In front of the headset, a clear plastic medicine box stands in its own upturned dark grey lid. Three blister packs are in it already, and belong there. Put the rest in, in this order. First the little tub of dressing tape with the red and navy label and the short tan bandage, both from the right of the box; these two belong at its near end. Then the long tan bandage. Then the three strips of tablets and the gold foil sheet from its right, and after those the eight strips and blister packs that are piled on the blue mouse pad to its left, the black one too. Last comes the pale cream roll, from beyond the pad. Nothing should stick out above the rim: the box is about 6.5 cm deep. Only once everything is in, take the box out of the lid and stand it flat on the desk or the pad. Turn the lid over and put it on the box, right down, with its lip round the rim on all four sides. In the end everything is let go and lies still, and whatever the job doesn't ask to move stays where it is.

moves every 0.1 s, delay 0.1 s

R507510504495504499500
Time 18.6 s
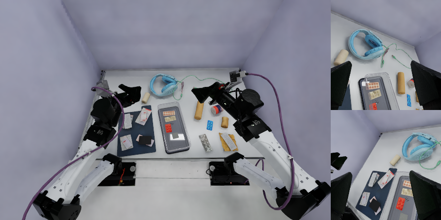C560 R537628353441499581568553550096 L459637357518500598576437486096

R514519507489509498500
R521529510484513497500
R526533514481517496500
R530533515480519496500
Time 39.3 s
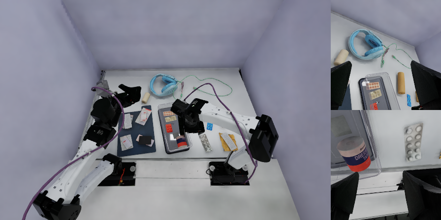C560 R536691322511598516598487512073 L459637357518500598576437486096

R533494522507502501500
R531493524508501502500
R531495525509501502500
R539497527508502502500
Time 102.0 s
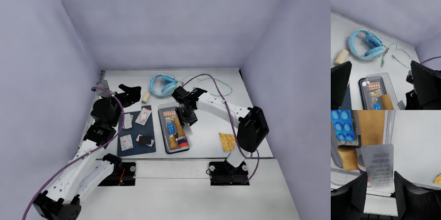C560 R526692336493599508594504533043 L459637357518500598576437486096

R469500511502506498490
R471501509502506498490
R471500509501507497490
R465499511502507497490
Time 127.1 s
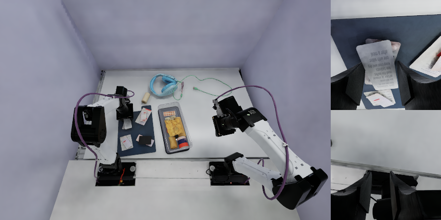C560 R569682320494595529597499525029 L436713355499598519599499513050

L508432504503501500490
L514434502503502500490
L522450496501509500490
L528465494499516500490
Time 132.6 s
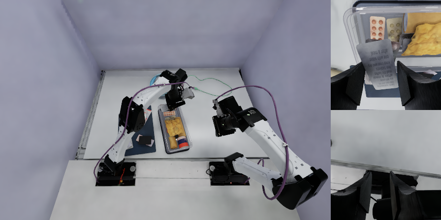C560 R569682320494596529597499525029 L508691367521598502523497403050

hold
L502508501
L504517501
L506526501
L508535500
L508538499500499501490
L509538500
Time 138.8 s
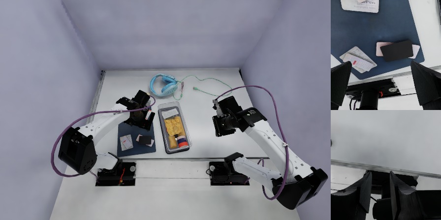C560 R569682320494596529597499525029 L461694333505598522597500477096

L461509482507471499500
L471507488507478499500
L474508490506481499500
L477508493506483499500
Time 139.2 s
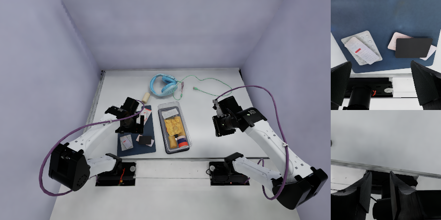C560 R569682320494596529597499525029 L450697326499597524600500502096

L476510491506483500500
L479508492506486500500
L483505495506488500500
L486504498506490500500
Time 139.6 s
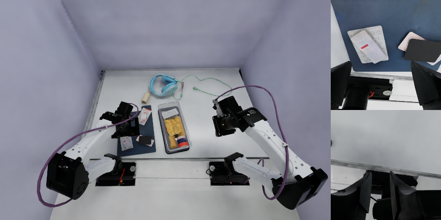C560 R569682320494596529597499525029 L444701322496597525599500517096

L487504498505491501500
L488504498505493501500
L488503499505493501500
L488503499505493501500
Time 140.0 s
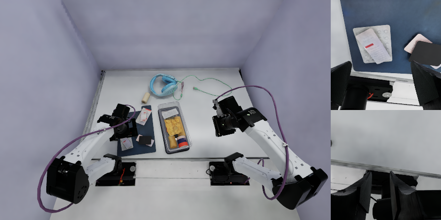C560 R569682320494596529597499525029 L442702321494597525597499524096

L489503499505493501500
L491503499505495501500
L493502500505496501500
L494500502505497501500
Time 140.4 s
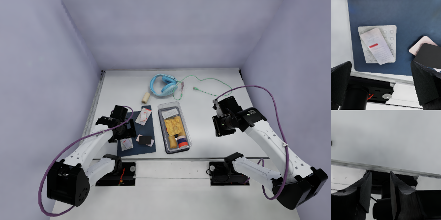C560 R569682320494596529597499525029 L440703320493597525596499529096

L495499503504498501500
L495499503504498501500
L496499503504498501500
L496500502504499501500
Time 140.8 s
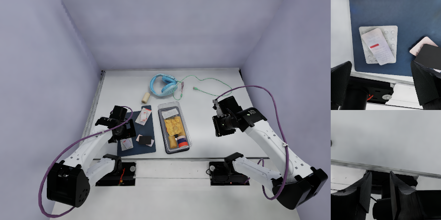C560 R569682320494596529597499525029 L439703320493596526595499530096

L497500501
hold
hold
hold
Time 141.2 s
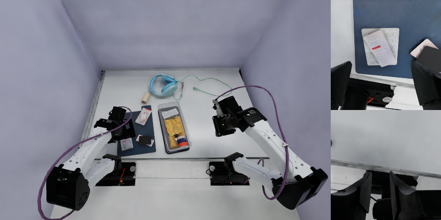C560 R569682320494596529597499525029 L438703320492595529595499531096

hold
hold
L500511499495499499500
L500522498491498497500
L501529498491498497500
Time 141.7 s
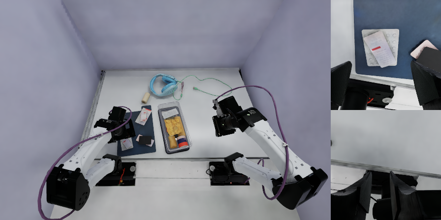C560 R569682320494596529597499525029 L438704320491595528595499532096

L503532498493500497500
L506524501498502497500
L506516505502502496500
L506510506503502497500
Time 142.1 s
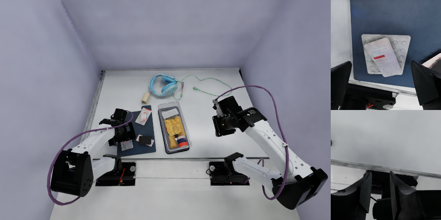C560 R569682320494596529597499525029 L437714318491598518594502535096

L505508505502502497500
L505508504502502497492
L505507504502501497492
L505505505502501498485
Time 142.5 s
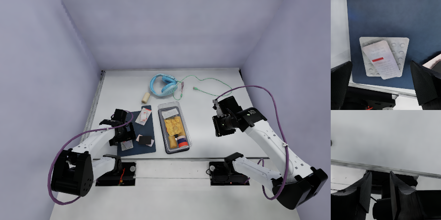C560 R569682320494596529597499525029 L438714319492598520594500534091

L502504504501501499490
L501503503501501500487
L499502502501500501492
L499502502501500501488
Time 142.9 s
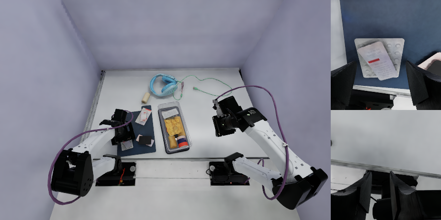C560 R569682320494596529597499525029 L439715320495598521594498534077

L499503501500500501492
L499504500499500501487
L500504499499501501491
L500503499499501501487
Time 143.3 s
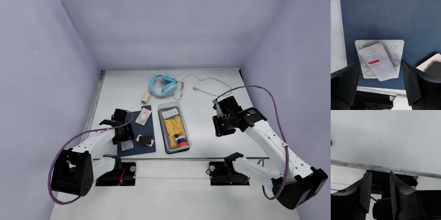C560 R569682320494596529597499525029 L439715320494598521594498534067

L500502499500501501488
L499491499500500501488
L499479499
L499459499
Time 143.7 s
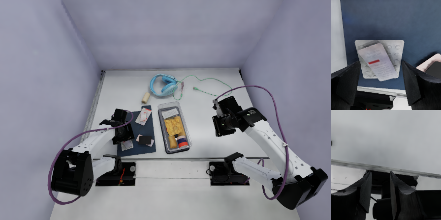C560 R569682320494596529597499525029 L438714320494598521594498534067

L501438501
L512430510
L522434511498501500490
L532458510494502500490
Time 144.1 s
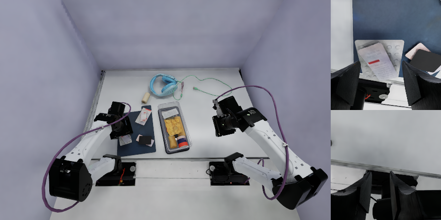C560 R569682320494596529597499525029 L440698325494596527594497534067

L536477511492501501490
L535491513493500501490
L536493517496499501490
L537489523
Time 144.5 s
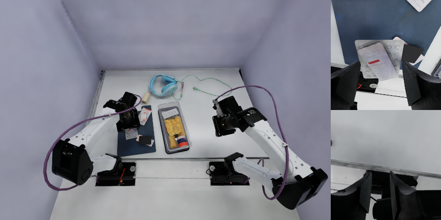C560 R569682320494596529597499525029 L451693330493598520596500529067

L539488527501499500490
L539490527
L539491527501499500490
L539491526501500500490
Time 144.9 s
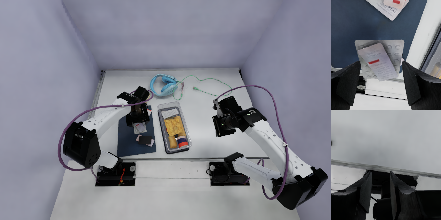C560 R569682320494596529597499525029 L462692339493598520596501528067

L539490526
L540490526500500500490
L539491525500500501490
L538491524499501501490
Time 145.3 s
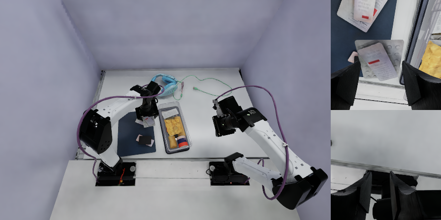C560 R569682320494596529597499525029 L475692349494597522596500527067

L537492522
L536491521499501502490
L536491520499501502490
L533492516498501502490
